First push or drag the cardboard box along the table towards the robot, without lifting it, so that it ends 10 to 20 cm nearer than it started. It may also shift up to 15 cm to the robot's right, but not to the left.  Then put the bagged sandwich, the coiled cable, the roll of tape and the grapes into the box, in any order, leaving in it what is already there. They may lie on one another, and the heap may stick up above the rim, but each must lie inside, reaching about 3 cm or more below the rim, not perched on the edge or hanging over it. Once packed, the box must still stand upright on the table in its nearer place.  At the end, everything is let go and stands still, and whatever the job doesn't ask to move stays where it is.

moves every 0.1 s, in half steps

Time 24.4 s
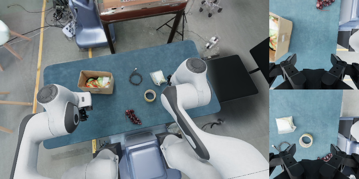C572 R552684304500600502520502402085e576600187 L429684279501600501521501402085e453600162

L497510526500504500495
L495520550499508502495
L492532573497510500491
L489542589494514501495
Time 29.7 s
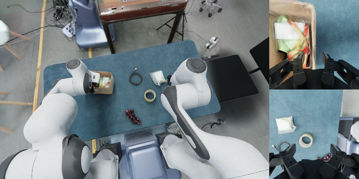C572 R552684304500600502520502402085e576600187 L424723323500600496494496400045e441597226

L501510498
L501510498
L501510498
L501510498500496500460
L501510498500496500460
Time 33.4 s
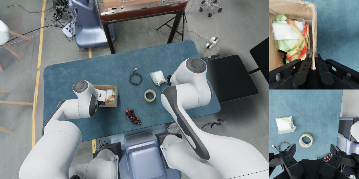C572 R552684304500600502520502402085e576600187 L435724295498600497498497400006e446592202

L524494468498504496494
L521494474498504496494
L519494477498504496494
L519494480498504496494
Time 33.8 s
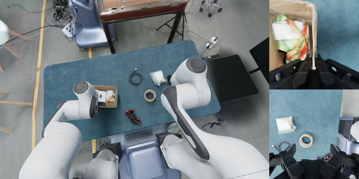C572 R552684304500600502520502402085e576600187 L435724294498600497498497400006e446592201

L519494480498504496494
L518494481498504496494
L515494484498504496494
L512494489
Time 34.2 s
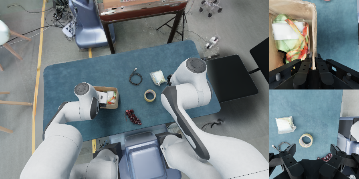C572 R552684304500600502520502402085e576600187 L437724292498600496498496400006e446592199

L508494493
L503496497
L499496502
L496496505
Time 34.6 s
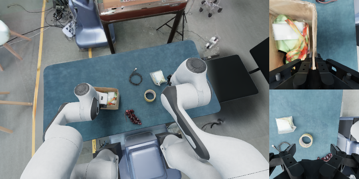C572 R552684304500600502520502402085e576600187 L438724291500600496496496400006e447592198

L496498505
L496498505
L495498506
L495498506
L495498506
L495498506
L495498506
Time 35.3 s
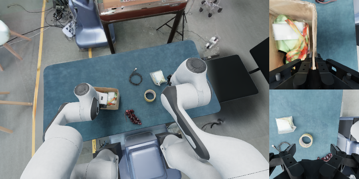C572 R552684304500600502520502402085e576600187 L438724290500600496496496400006e447592198

R492526504500488500494 L495498506500500500539
R485554509500476500494 L496498505500500500539
R477580512500464500488 L496498505500498500539
R473598514497460500494 L496498505500498500527
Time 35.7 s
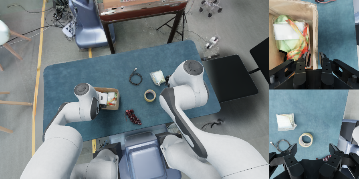C572 R550689305500600504531504405076e576600189 L438724291500600496495496400036e447592198

R476596514496460499488 L496470505500498500515
R480586515496464499494 L497440503
R483576515496466499494 L499414502
R490554512498476499500 L500424500
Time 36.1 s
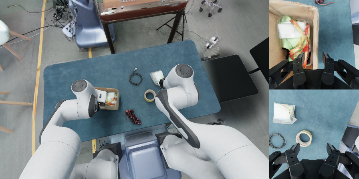C572 R546700307499600502547502412067e576596196 L437717292500600494495494400045e447592195

R491552511498476499493 L493420492
R492556509500472497493 L489420486
R491562511500468497493 L481416482
R488580511500462497493 L460426476503498500505
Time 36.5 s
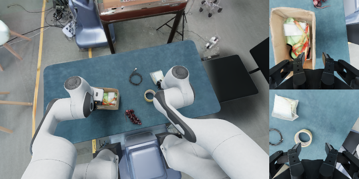C572 R544707308499600502558502418060e575595203 L435705291500600495495495400045e448593186

R487592513498456499493 L442438466503498500505
R484602513497454497480 L426460458502498501507
R484606513497454497486 L417476453
R484608513497456497487 L414486451501500506506
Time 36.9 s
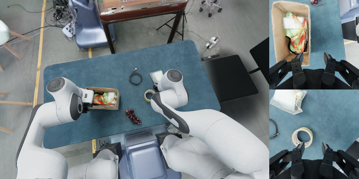C572 R542719309498600502574503433042e573593214 L426697286503600496496496400052e448594178

R486608514498456496500 L412492449501502508500
R490590512498452496500 L413496445501502508507
R494574511498450496500 L414496444501502508500
R497556507498448496500 L416496442501500506506
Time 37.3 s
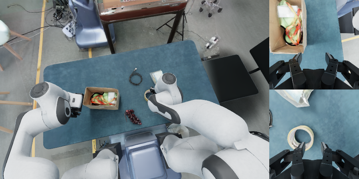C572 R540731310499600500588501452040e569592227 L413695280503600496496496400059e449595175

R498542509498446496500 L417494443501500506500
R500526510500460497500 L417494443499500507506
R501516511500476497500 L418494446499502507500
R502510510501488498500 L418494446499502507507
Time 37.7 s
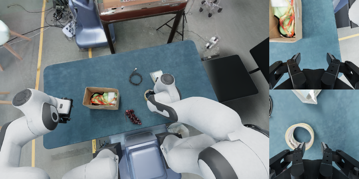C572 R539734310499600500595501468040e567592231 L401694273503600496496496400065e449596173

R502508510501494498500 L416492448499502507500
R502510507 L415488449498500509506
R502510507 L414486451498500509500
R502510507 L414484454498500509506
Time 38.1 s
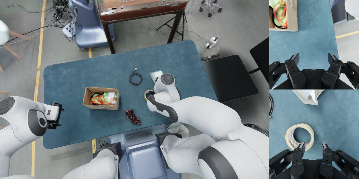C572 R539735311499600500595501470040e567592231 L389693266503600497497497400072e450596171

R502508504 L414486454498502506500
R500506503 L413488452497502507513
L410490453495502506510
L414492456495500506509
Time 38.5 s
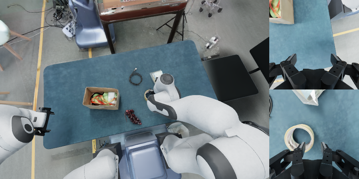C572 R540736311500600500596500471040e567592233 L377690259503600499496499400085e450597170

L421496464493500505500
L429500471492500507500
L448504481491502505500
L454506483489502507500
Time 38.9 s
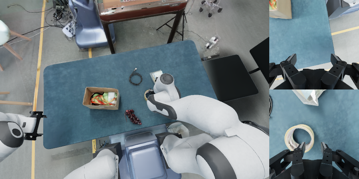C572 R540736311500600500596500471040e567592233 L369688255503600500496500400085e449596171

L457508486489502507500
L459506484491500505500
L460506486491500505500
L461506484492500507500
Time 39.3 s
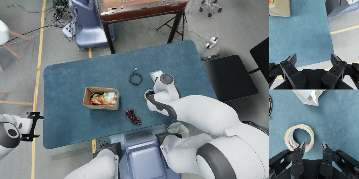C572 R540736311500600500596500471040e567592233 L366688254503600500496500400085e448596172

L463506485492500507500
L464508487492500507500
L464508487491500505500
L469508490491502505500
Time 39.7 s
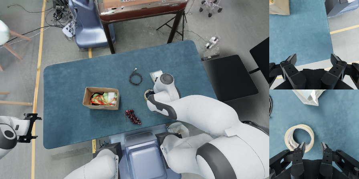C572 R540736311500600500596500471040e567592233 L364687252502600500496500400085e447596173

L475510493491502505500
L479510494491502505500
L481510495491500505500
L481508495491500505500
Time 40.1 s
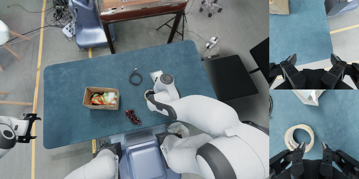C572 R540736311500600500596500471040e567592233 L363687252502600499496499400085e447595173

L483508496492500507500
L485508496493500505500
L490506500495498503500
L493504502
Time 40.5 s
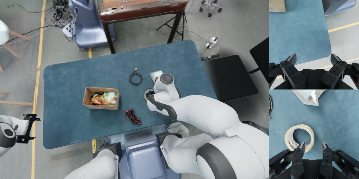C572 R539736311500600500596500471040e567592233 L361688251501600496495496400085e446595175

L497502503
hold
L502498504
L502498504
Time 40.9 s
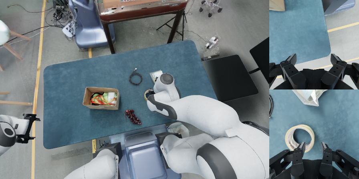C572 R539736311500600500596500471040e567592233 L360689251501600495496495400085e446595176

L502498504
L503498503
L503498503
L503498503
L504500501
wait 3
R501522506
R500546513
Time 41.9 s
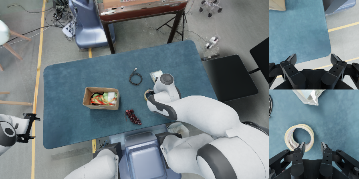C572 R540736311500600500596500471040e566592233 L360688252500600495496495400085e446595176

R500560513
R500574513
R500572513
R498564512
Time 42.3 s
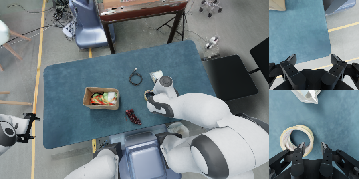C572 R540742311500600501595500470040e564594239 L360688252500600495496495400085e446595176

R497550513
R494538513
R493528515
R492520517
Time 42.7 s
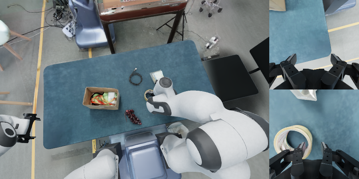C572 R541746310501600500595499469040e562595243 L361688252500600496496496400085e446595175

R492514517
R492510517
R490506515499498502460
R490504515499498502460
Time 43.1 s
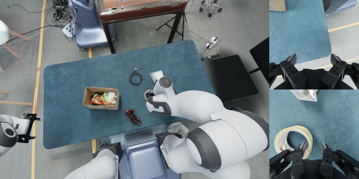C572 R541746311500600501595500469032e562595243 L361688252500600496496496400085e446595175

R491500514499498502460
R493496512499498502475
R492494509497498500490
R492488509497498500490
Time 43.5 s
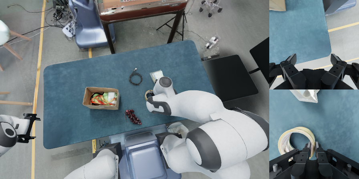C572 R540746311500600501595500469010e562594242 L361688252500600496496496400085e446595175

R492458509497498500490
R492428509
R467396506500494500490
R445374504502494501490
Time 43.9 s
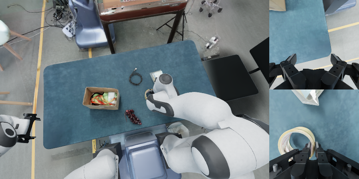C572 R539738312501600499596499471010e565593236 L361688252500600496496496400085e446595175

R418366500502492501490
R401368495502492501490
R393376496500490500490
R390386496500492500490
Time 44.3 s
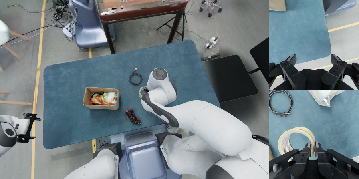C572 R526718311500600501597500475010e570592222 L361688252500600496496496400085e446595175

R392404497500492500490
R393422498497492500490
R397440497496494502490
R399454498495494503490
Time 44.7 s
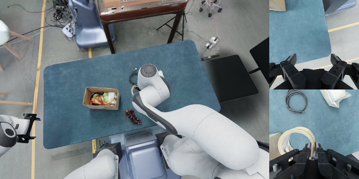C572 R513705310501600503598499479010e571592218 L361688252500600496496496400085e446595175

R399464498495496503490
R396474498493496502490
R390482499492496501490
R385490499492496501490
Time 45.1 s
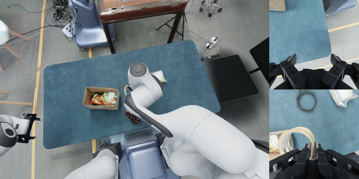C572 R501699309501600504598500482010e569592220 L361688252500600496496496400085e446595175

R381498501492496501490
R379502500492496501490
R379506500490496502490
R379510497490496502490
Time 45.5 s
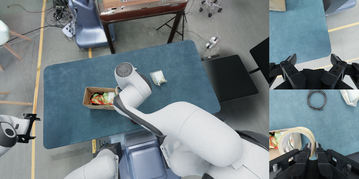C572 R487698309501600504599500484010e563592225 L361688252500600496496496400085e446595175

R379512497490494502490
R379514497490494500490
R379514497490496500490
R379516497492496501490
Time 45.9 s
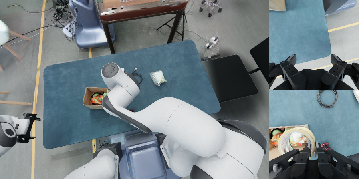C572 R473698307500600503599500487010e557593231 L361688252500600496496496400085e446595175

R379516500492496501490
R382516500493494499490
R383516501494494498490
R383516501494494498490
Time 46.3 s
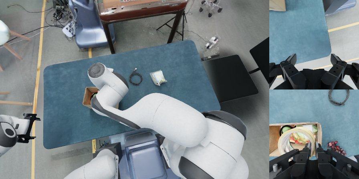C572 R459698306499600502599501489010e550595237 L361688252500600496496496400085e446595175

R385518502494494498490
R391518502494494498490
R409518504497496497490
R422518504
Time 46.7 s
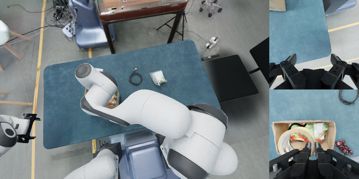C572 R446699306499600502600501491010e543599243 L361688252500600496496496400085e446595175

R433516503497496497490
R439514502497496497490
R445514502496496499490
R456514500
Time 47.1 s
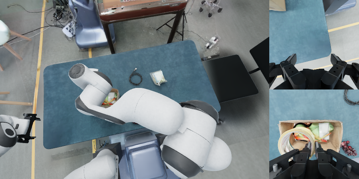C572 R440699306499600502600501493010e539601245 L361688252500600496496496400085e446595175

R459514500
R462516500497496497490
R460514499497494497490
R458516497497494497490
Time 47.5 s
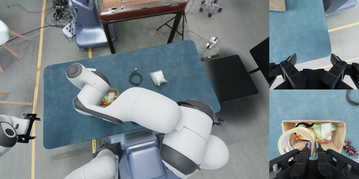C572 R438699306499600502600501494010e537602246 L361688252500600496496496400085e446595175

R457516499497494497490
R463516498497496497490
R469516500
R474516500
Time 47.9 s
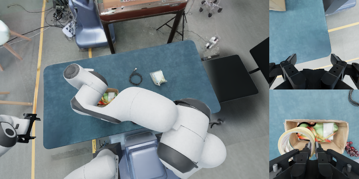C572 R435699306499600502600501495010e536603247 L361689252500600496496496400085e446595175

R477514500
R480514499
R480514499
R480514499
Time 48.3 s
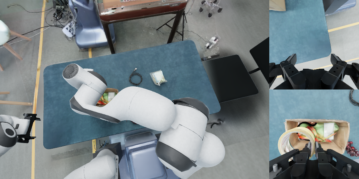C572 R434700306500600501600500496010e535603248 L361689252500600496496496400085e446595175

R484512500
R492506501
hold
R503496500
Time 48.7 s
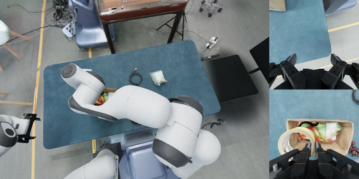C572 R432702306500600500600500496010e533605250 L361689252500600496496496400085e446595175

R504494498
R504494498
R505496497
R505496497
R505496497
R507496498
R507498498
R506498499
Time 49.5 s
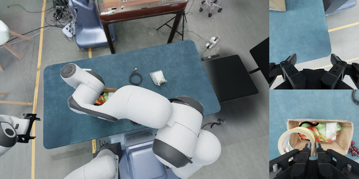C572 R432701306500600500600500496010e533605250 L361688252500600496496496400085e446595175

R504500498
R504502498
R504504498
R503502500
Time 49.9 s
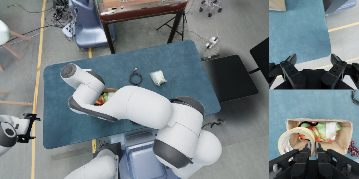C572 R433701306501600500600499496010e533605249 L361689252500600496496496400085e446595175

hold
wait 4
R499514502
R497528500
R497552500
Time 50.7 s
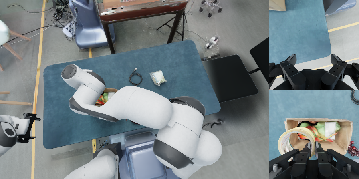C572 R433702305501600500600499496010e533605249 L361689252500600496496496400085e446595175

R496572502
R493586505
R491594505
R488596508
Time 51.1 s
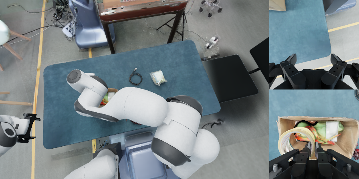C572 R434713304501600500600499496010e532606251 L361689252500600496496496400085e446595175

R488594511
R488588511
R488578511
R490566510
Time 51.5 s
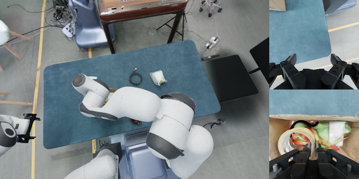C572 R434724304501600500600499496010e529609254 L361689252500600496496496400085e446595175

R490556510
R490546510
R490540510
R492536509
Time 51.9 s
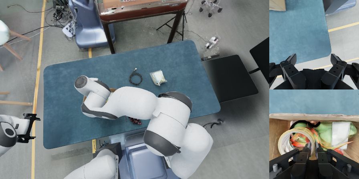C572 R433729304500600500600500496010e527611256 L361689252500600496496496400085e446595175

R492534509
R495538509
R495540509
R494540508
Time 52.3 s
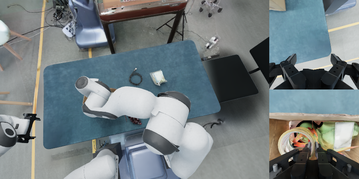C572 R434732305500600500600500496010e526612256 L361689252500600496496496400085e446595175

R494532508
R494526508
R494522508500500500517
R495520509500500500517
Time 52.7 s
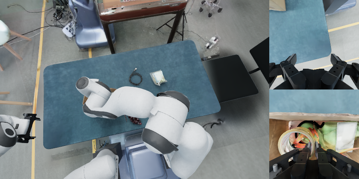C572 R433733305500600500600500496014e526613257 L361689252500600496496496400085e446595175

R495520509500500500517
R494518508500500500509
R493512505
R492506504
